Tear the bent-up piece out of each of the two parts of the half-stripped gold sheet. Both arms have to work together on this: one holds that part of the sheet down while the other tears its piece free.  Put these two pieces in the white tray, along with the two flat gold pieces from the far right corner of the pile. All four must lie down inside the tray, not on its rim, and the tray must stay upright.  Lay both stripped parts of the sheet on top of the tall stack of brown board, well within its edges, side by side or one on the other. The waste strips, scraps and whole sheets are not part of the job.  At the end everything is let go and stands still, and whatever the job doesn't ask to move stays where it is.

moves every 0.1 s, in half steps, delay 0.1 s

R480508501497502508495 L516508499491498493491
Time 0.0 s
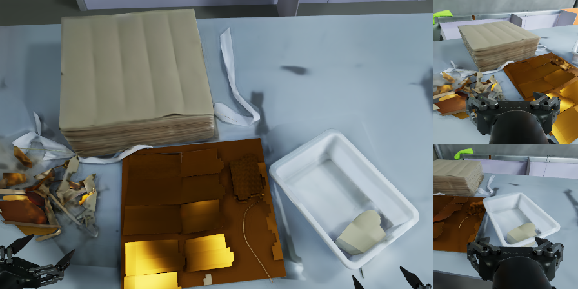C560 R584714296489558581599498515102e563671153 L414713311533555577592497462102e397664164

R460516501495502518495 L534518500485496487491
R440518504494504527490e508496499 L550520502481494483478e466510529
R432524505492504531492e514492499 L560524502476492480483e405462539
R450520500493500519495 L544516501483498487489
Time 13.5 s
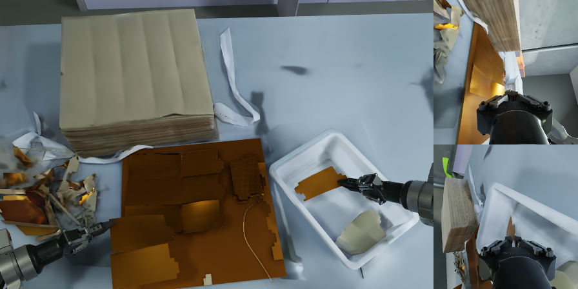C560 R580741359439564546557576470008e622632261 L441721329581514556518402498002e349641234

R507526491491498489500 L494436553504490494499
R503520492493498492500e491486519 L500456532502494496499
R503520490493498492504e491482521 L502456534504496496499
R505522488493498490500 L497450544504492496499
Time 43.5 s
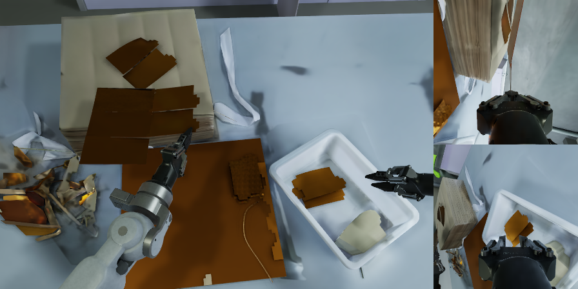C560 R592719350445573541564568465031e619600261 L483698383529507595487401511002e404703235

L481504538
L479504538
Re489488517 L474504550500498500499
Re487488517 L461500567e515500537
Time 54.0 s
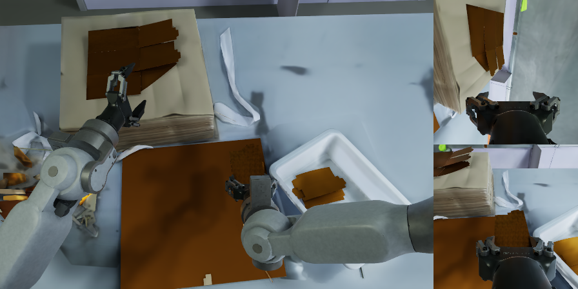C560 R520729359498565576600500502079e596624292 L457675398523522595490404525101e387690255

R498492506
R498494504
R500496502
hold
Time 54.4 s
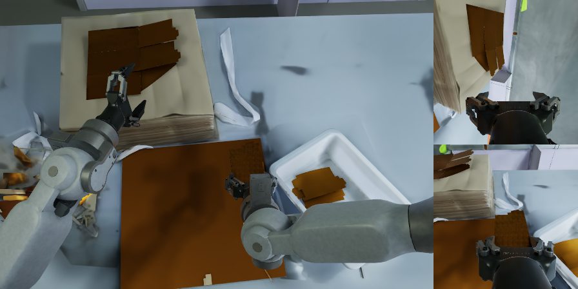C560 R520728360498565576600500502079e597623292 L457675398523522595490404525101e387690255

hold
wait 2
R528500498500496500490
R558500496500490500490
R582504492498490498490
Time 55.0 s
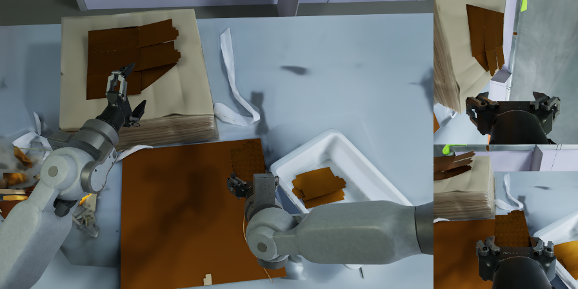C560 R524727360495564576600501506079e601622287 L457675398523522595490404525101e387690255

R582504492498490498490
R578502492498490500490e567496425
R552504494e544506449
R552504494500498500490
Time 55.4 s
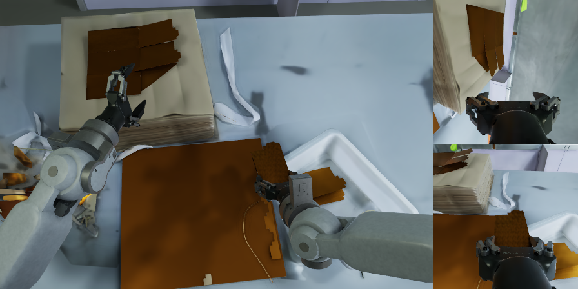C560 R539727358489565575599500513079e614618273 L457675398523522595490404525101e387690255

R556502494500490500490
R582504492498492498490
R556502498e530500450
R554502498500496500490e528506448
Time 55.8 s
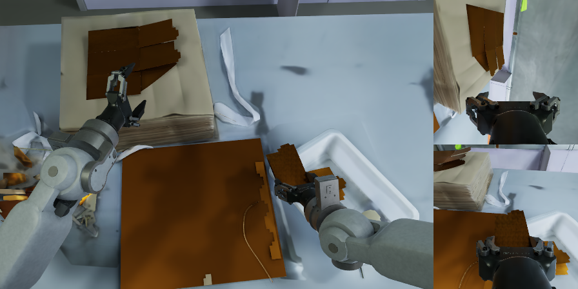C560 R550727357485565574598500520079e621617263 L457675398523522595490404525102e387690255

R560502496500490502490
R586504498498492498490
R556504498
R556502500500496498490e517506457
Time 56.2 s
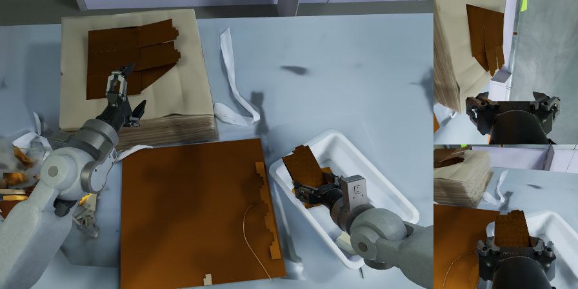C560 R561727357482566573597500524079e625617253 L457675398523522595490404525102e387690255

R562504493500490500490e520508442
R588504496500492500490
R554502498
R556510500500498498490
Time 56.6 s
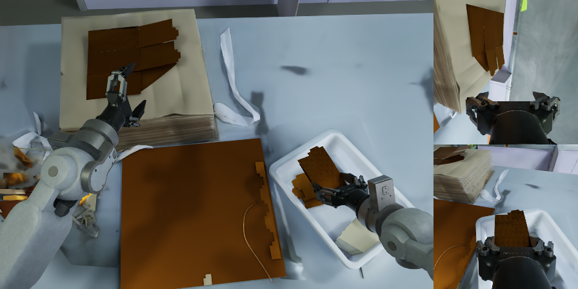C560 R572727356477565572595500531079e628618245 L457675398523522595490404525102e387690255

R560518494498492500490
R576522494498494500490
R550542500
R524566500e494530525
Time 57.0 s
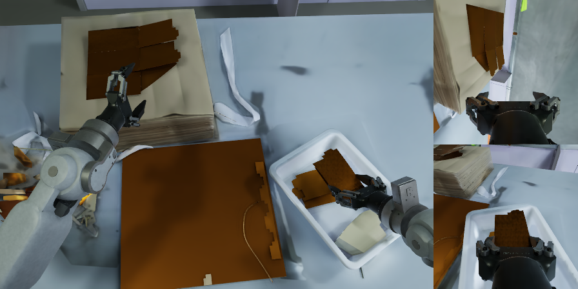C560 R582731356473565571593500536079e629619242 L457675398523522595490404525102e387690255

R507560491e495528520
R504558496
R500564502
R500552496
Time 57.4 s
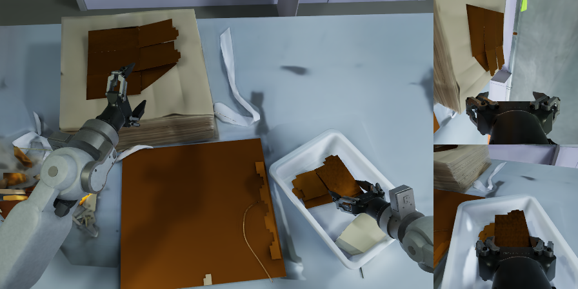C560 R582743356472565571593501536079e628623247 L457675398523522595490404525102e387690255

R506538496
R504536500
R502538496e495524510
R502530496e496522504
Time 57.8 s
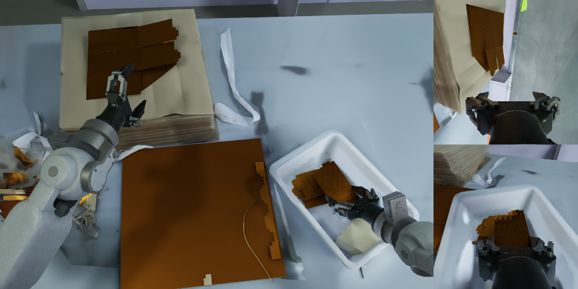C560 R583750355472566570593501536079e626626251 L457675398523522595490404525102e387690255

R502516500500500498516
R502508500500498498516
R500502500500498500513
hold
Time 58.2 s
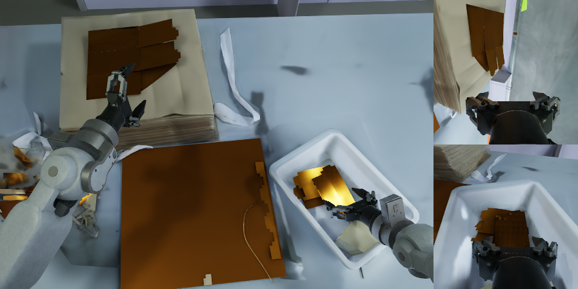C560 R583752355473566570593500537093e626628252 L457675398523522595490404525102e387690255

hold
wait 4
R500478498
R502454496
R502428496
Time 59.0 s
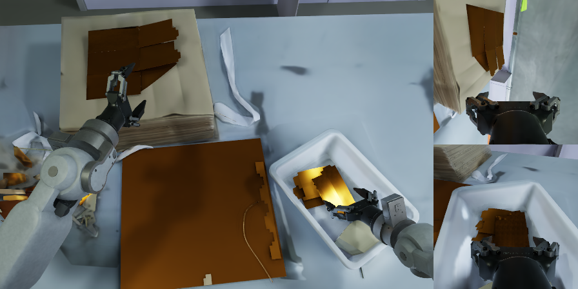C560 R584748354473566570593500537093e627626248 L457675398523522595490404525102e387690255

R501414492
R503406486e520482416
R505404480e517490406
R511404465
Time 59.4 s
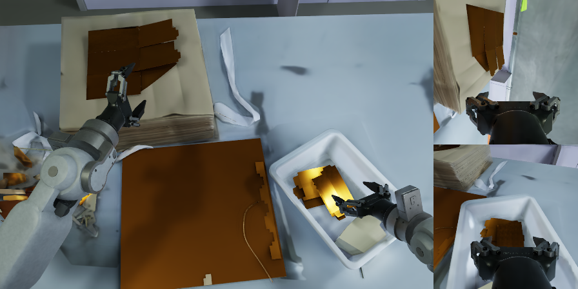C560 R585732351473567569593500537093e630622234 L457675398523522595490404525102e387690255

R515406455
R517422457
R513432463
R505462480
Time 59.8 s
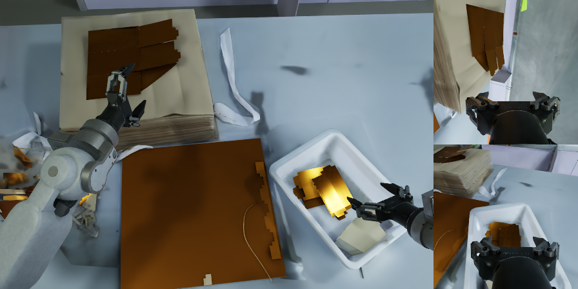C560 R589716341473566569593500537093e631622216 L457675398523522595490404525102e387690255

R500484496
R496496500
hold
hold
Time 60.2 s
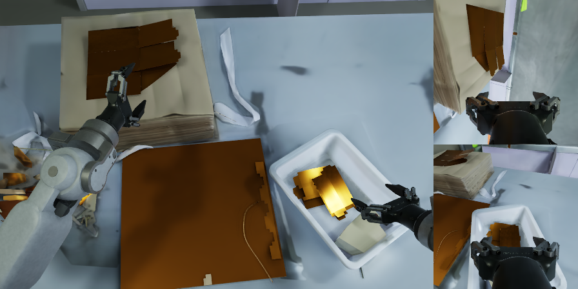C560 R589715341472566570593500537093e631622212 L457675398523522595490404525102e387690255

hold
hold
hold
hold
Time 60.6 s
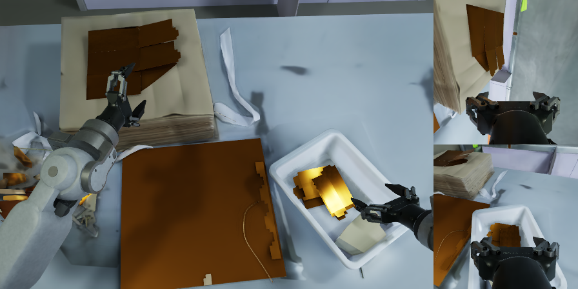C560 R589715341472566570593500537093e631622212 L457675398523522595490404525102e387690255

hold
hold
hold
hold
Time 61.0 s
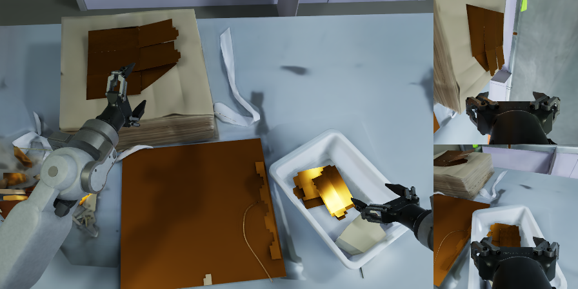C560 R589715341472566570593500537093e631622212 L457675398523522595490404525102e387690255

hold
hold
hold
hold
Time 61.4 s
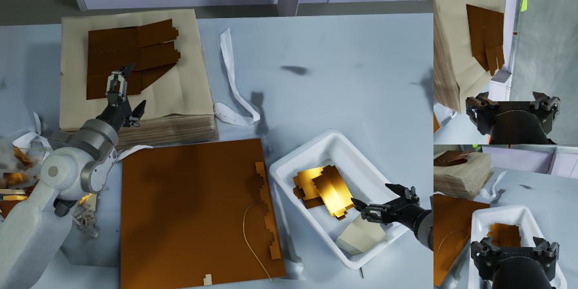C560 R589715341472566570593500537093e631622212 L457675398523522595490404525102e387690255

done
